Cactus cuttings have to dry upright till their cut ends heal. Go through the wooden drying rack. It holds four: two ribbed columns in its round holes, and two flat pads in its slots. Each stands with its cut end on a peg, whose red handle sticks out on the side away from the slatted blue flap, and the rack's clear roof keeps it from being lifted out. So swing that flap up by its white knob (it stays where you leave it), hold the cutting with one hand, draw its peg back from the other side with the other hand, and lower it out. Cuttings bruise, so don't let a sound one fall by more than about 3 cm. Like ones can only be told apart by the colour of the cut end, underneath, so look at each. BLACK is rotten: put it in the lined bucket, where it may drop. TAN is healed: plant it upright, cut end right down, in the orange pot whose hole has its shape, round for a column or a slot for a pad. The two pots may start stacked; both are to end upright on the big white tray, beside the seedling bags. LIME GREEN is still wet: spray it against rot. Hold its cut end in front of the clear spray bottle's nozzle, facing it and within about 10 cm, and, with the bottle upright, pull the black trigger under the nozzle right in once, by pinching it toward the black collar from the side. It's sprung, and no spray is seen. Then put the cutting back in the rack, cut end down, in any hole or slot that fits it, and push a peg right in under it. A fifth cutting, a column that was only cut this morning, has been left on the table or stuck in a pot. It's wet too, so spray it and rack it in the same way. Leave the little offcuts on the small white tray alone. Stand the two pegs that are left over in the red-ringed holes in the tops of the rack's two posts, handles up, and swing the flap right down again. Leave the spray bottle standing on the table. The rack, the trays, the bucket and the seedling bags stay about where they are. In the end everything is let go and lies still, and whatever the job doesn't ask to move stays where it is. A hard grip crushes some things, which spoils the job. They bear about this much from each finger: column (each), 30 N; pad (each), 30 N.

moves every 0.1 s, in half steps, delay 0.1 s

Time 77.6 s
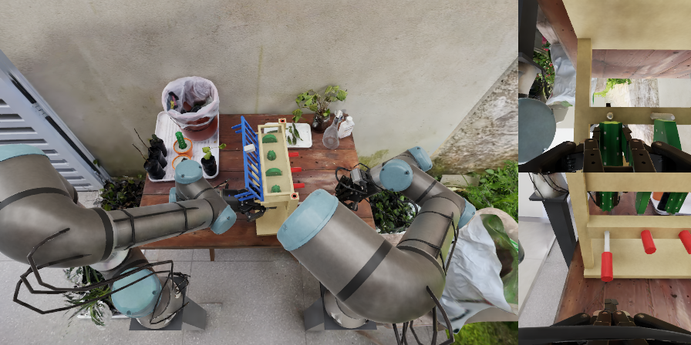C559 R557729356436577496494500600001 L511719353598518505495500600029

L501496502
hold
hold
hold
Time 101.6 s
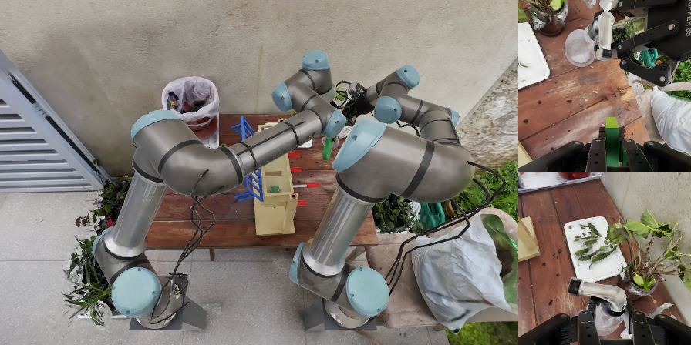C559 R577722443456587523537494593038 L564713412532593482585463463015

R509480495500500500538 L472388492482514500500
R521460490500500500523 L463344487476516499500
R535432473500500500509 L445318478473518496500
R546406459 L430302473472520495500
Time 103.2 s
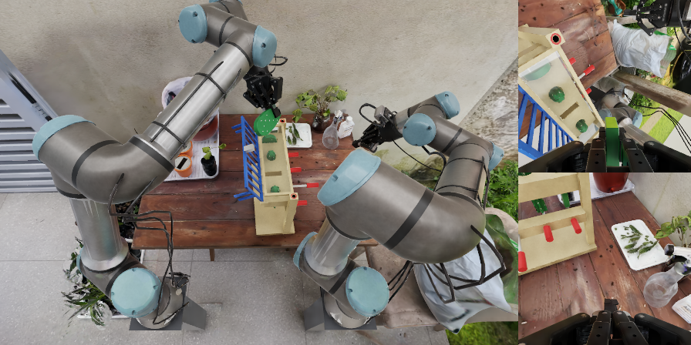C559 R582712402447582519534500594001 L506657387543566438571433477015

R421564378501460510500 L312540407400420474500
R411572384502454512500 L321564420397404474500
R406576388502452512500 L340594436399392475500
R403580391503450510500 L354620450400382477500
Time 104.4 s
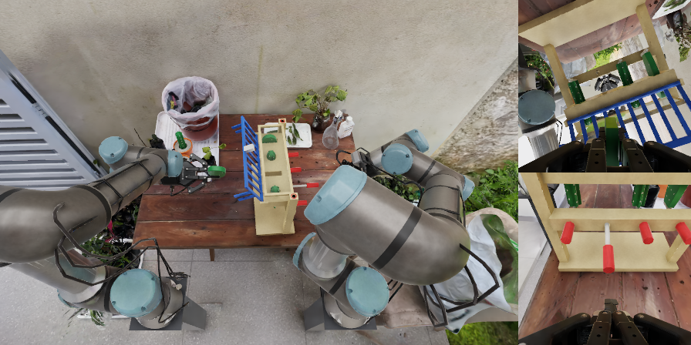C559 R560730373436577497495500600000 L467704369600500499501466594015

L594706494439484530500
L625686497445492531500
L628636497460496523500
L622596499472498516500
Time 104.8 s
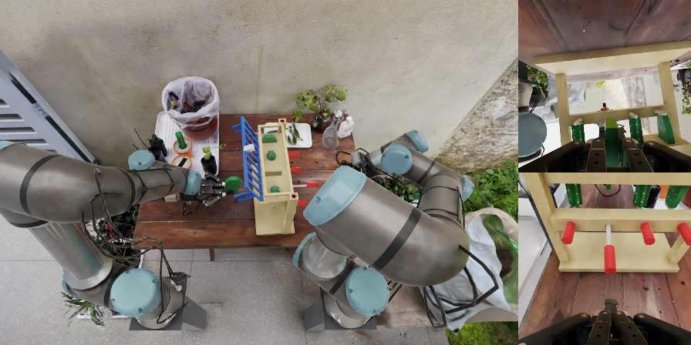C559 R560730372436577497495500600000 L477728368599511506495491599015

L588556499485500510500
L557532499491500505500
L533516499
L517508499
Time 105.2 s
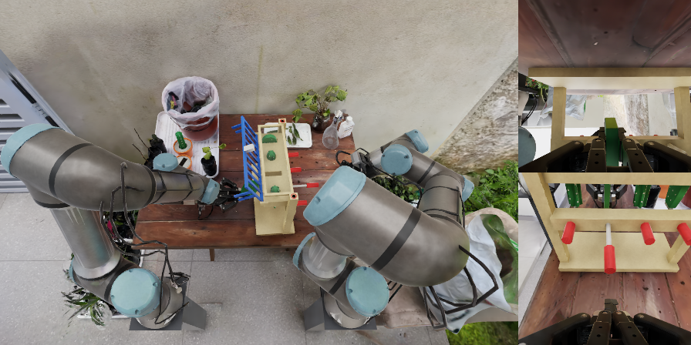C559 R560730372436577497495500600000 L488737368598517505495499600015

L508504501
L506504500
hold
hold
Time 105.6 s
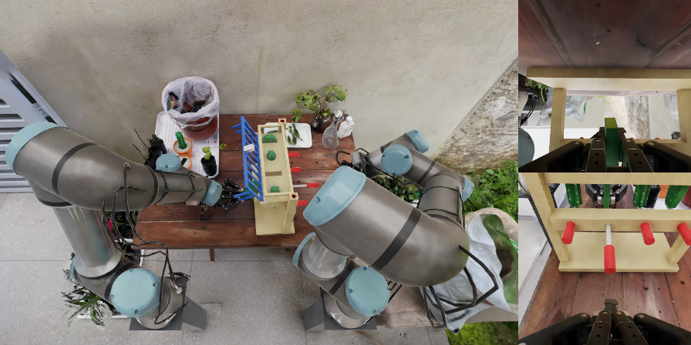C559 R560730372436577497495500600000 L490738368598517505495500600015

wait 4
L517498501500498497500
L537498503500498494500
L571498503501496489500
L599498503501496486500
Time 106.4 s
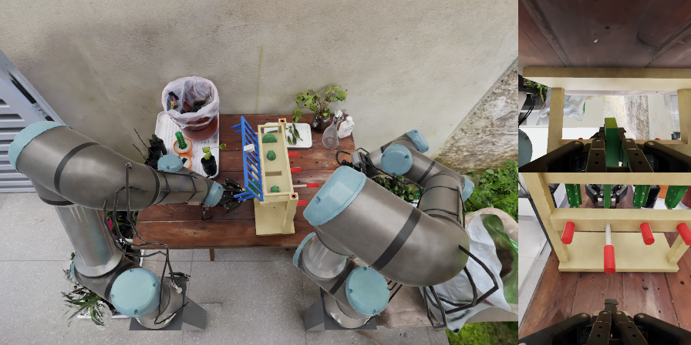C559 R560730372436577497495500600000 L492738369598516506494500600015

L599498503501496486500
L592498501501496486500
L564498499499498490500
L540498498500498494500
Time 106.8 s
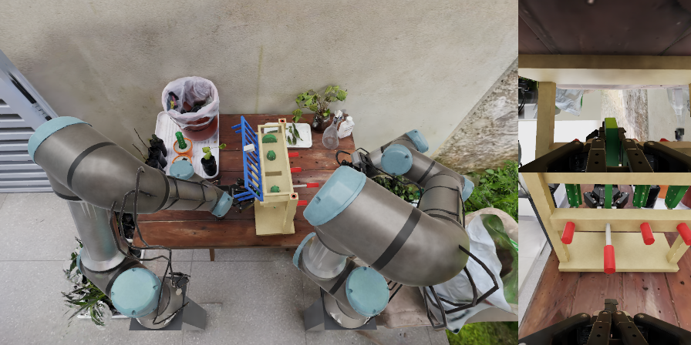C559 R560730372436577497495500600000 L503738369599511507493500600015

L523488499499498493500
L514478498501500492500
L510468499501500489500
L510460499501500486500
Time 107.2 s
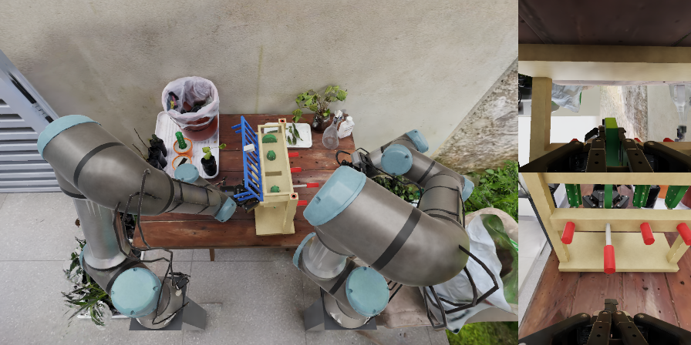C559 R560730372436577497495500600000 L507737369599508508492500600015

L510448499501500483500
L513438500502500480500
R488498502 L513430500502500477500
R477498501 L514424498501500476500
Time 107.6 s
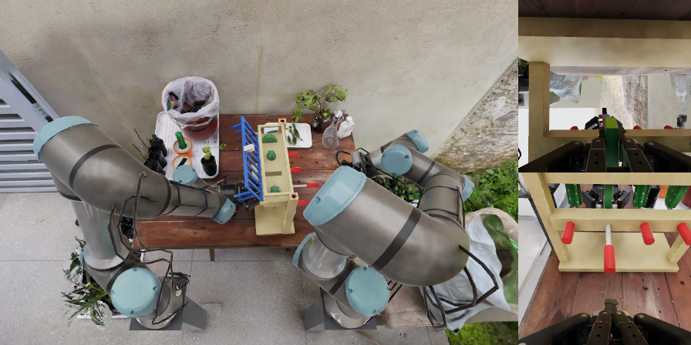C559 R560730372436577497495500600000 L509731369600501508492500600015

R477498501 L513420500500500479500
R482498500 L510418499501500483500
R487498500 L507438499501500489500
R493498501 L504456499501500492500
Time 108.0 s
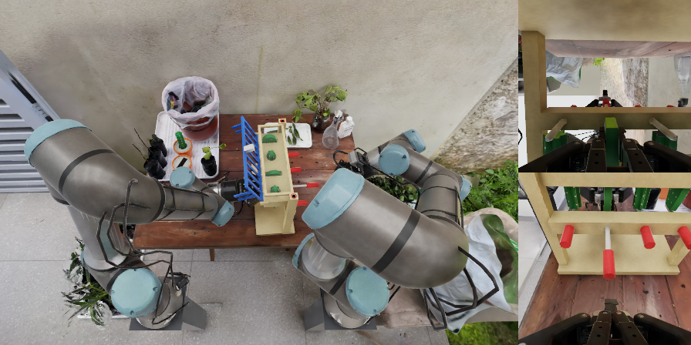C559 R558730372436577497495500600000 L510722370599492508492500600015

L502474499
L500486497
L499494498
L499496498
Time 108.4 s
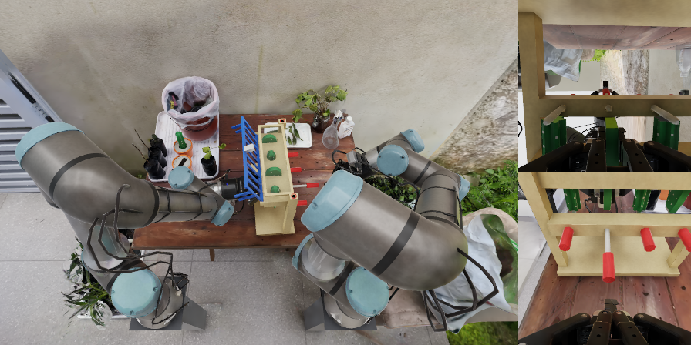C559 R557729373436577497495500600000 L511718370599490508492500600015

hold
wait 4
R486498499
R472496498
R445490497
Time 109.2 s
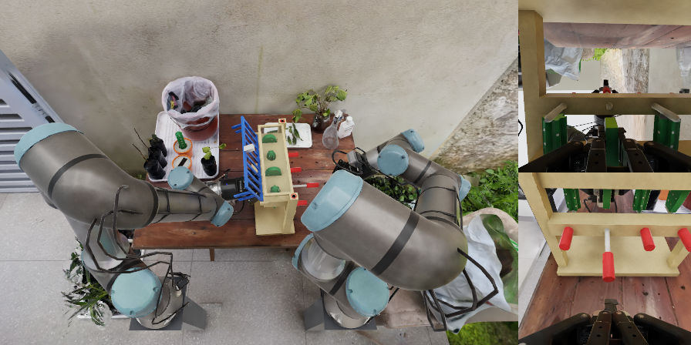C559 R557729373436577497495500600000 L511717369599489508492500600015

R422486495
R405482493
R397480492
R408482493
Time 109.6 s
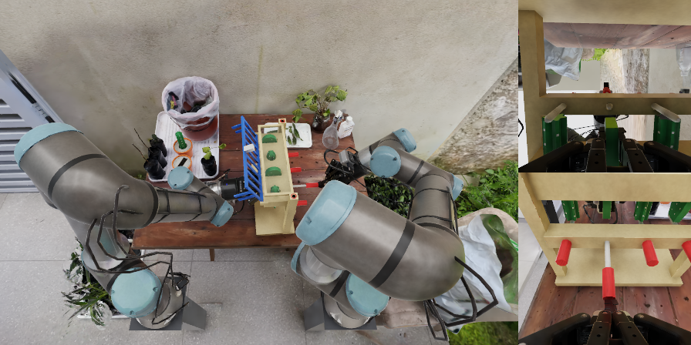C559 R549728372436577497495500600000 L511717369599489508492500600015

R421484493
R446490495
R465494495
R480496498
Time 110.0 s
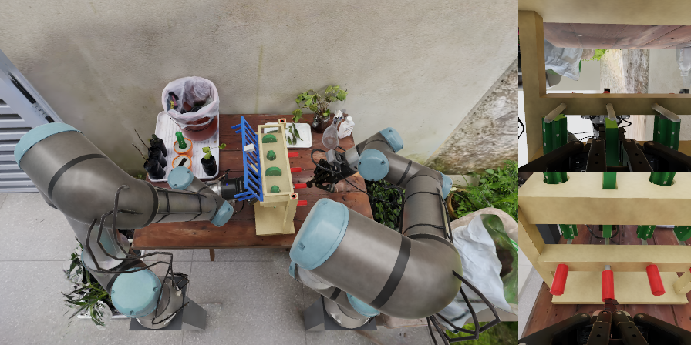C559 R540726371436577497495500600000 L511717369599489508492500600015

R489498499
R494500500
R496500498
hold
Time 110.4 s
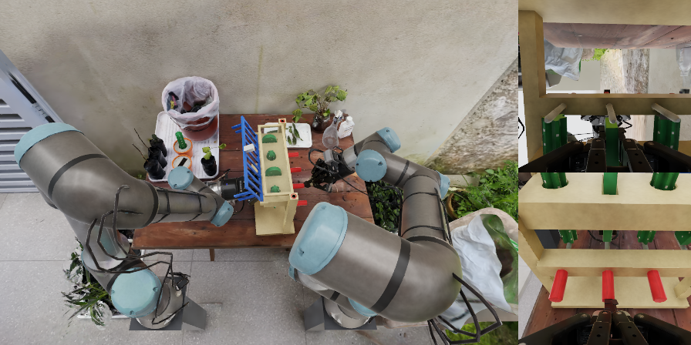C559 R538726371436577497495500600000 L511717369599489508492500600015

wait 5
R511488501 L500506500
R523476502498498501500 L500510500
R523464546498498528530 L500510500
R522456591497498555530 L500508500
R512462608496500566530 L499506498500500500523
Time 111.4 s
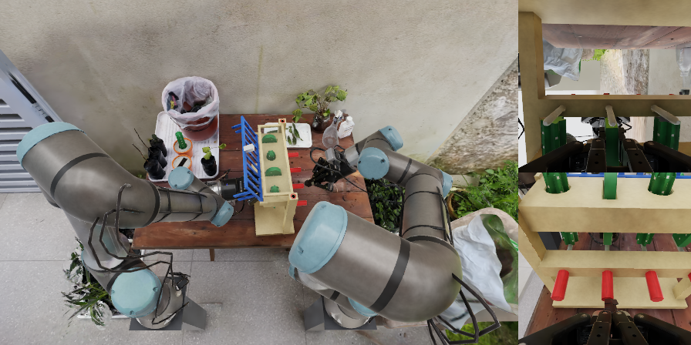C559 R539723372434575496494500600000 L511718370599489508492500600015

R506470613497502568530 L499504498500500500523
R504482586497502549522 L499502498500500500523
R503490557499502533508 L499502498500500500523
R504496533499502517500 L483500499501500502516
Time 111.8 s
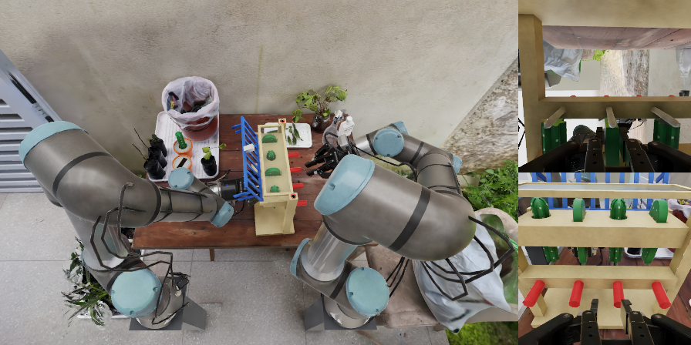C559 R540719384417555495494500600030 L511719369599489508492500600030

R504498517499500508500 L466500497
R502500509 L440500506
R504500505 L416500515500500503500
L418498555498502504508
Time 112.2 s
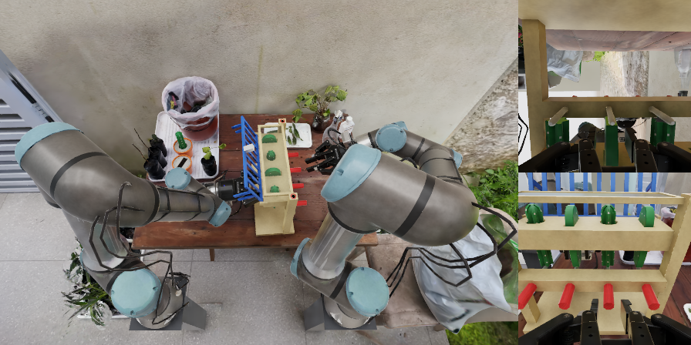C559 R540719387414550495494500600030 L506719370599490508492500600038

L427498593500504506508
L444498602500504506508
L460500599500504506508
L474500572500504506505
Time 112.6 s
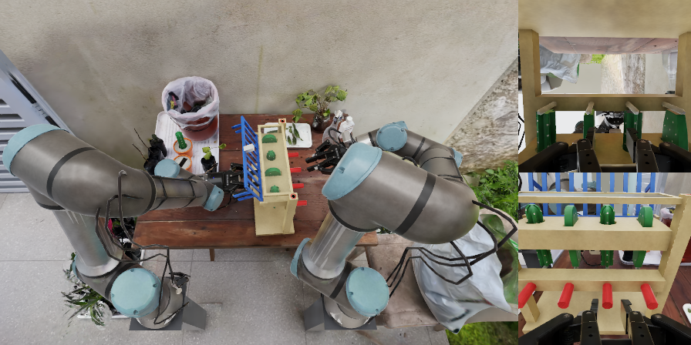C559 R540719388413550495494500600030 L498719378599492507493500600044

L483498545
L491498526
L496498514
L498498507
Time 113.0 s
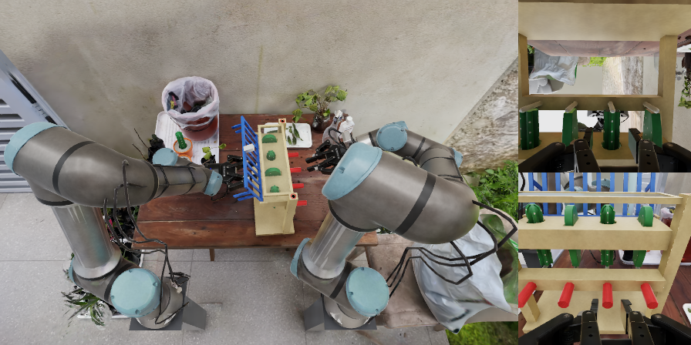C559 R540719388414550495494500600030 L496719384600494505495500600046

L498498504
hold
hold
hold
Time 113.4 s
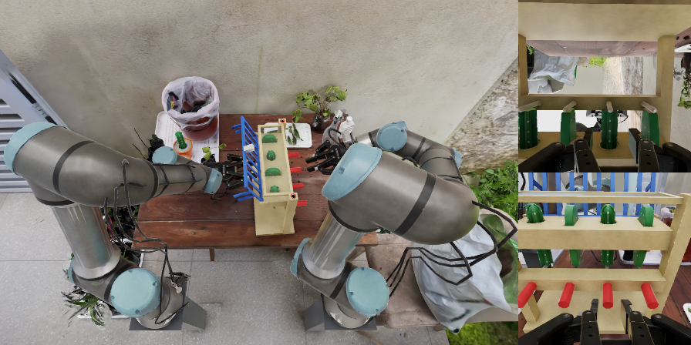C559 R540719388414550495494500600030 L496719385600494505495500600046

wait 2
R483510499 L518500500
R466518497 L534500500
R451526497 L557500502
R442532496 L574500504
R436534496 L583502503
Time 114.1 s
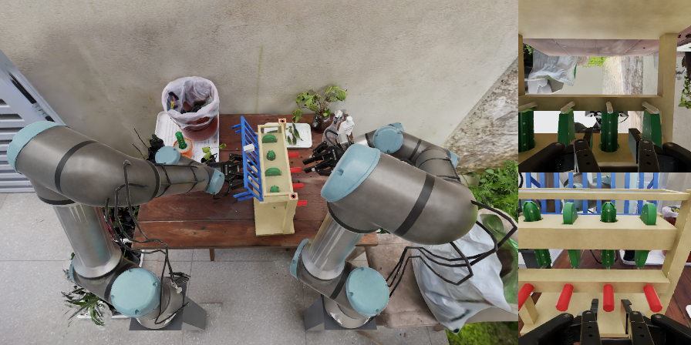C559 R537721387414550495494501600030 L499719385600494505495500600046

R434536496 L589502504
R451528497 L571502503
R466520497 L550502500
R480512498 L530502501499500498480
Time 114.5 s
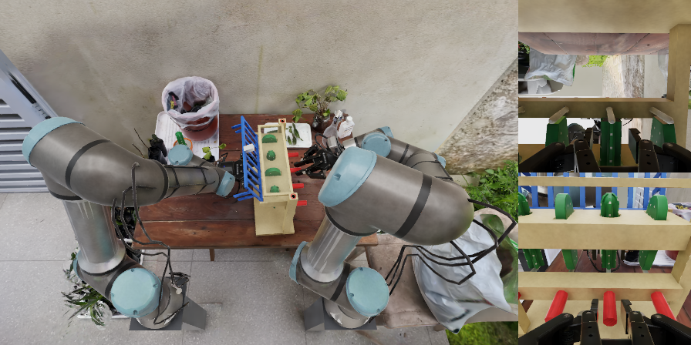C559 R530725387414550495494500600030 L508719386600494505495500600046

R490508501 L516500500499500498480
R494504500 L507500499499500498480
L504500499
L502500499500500500487
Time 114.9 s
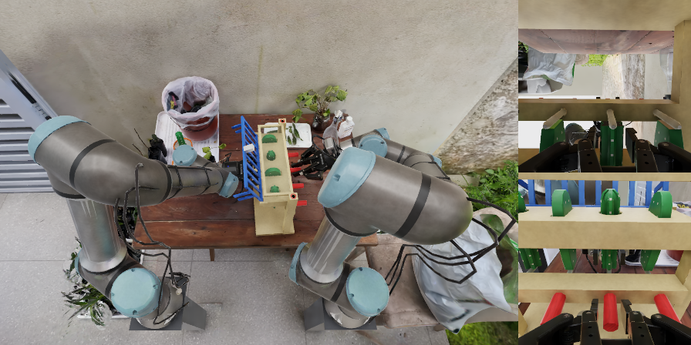C559 R528726387414550495494500600030 L511719386600493505495500600033

L502502499
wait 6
L499498498
L499492498
L499492498
L500492500
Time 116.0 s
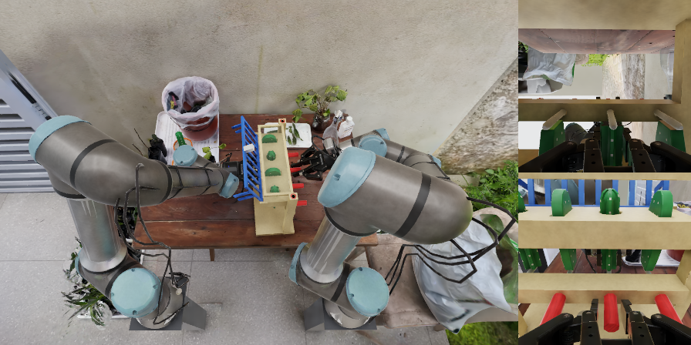C559 R528726387413550495494501600030 L511719386600494505495500600027

L500494500
L500494500
L500494500
L500494500
L500494500
L500496500
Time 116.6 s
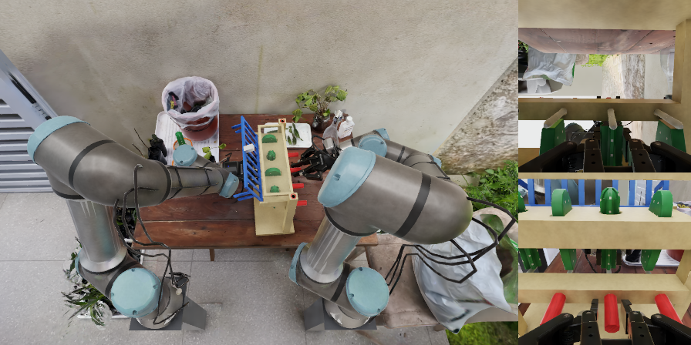C559 R528726387414550495494501600030 L511719386600494505495501600027

hold
hold
hold
R500500500500500500470
R500500500500500500470
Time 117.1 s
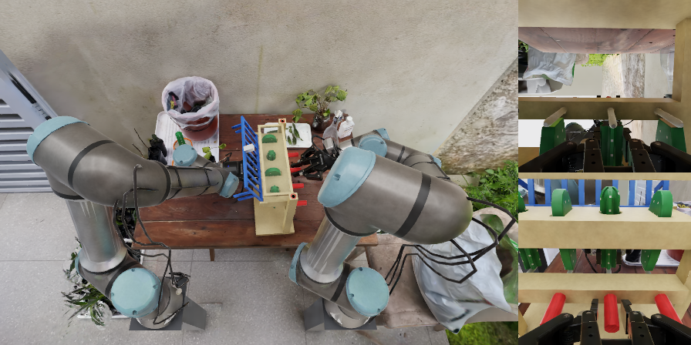C559 R528726387414550495494501600030 L511718386600493505495500600027

R500500500500500500470
hold
R500500500500500500478
R500500500500500500483
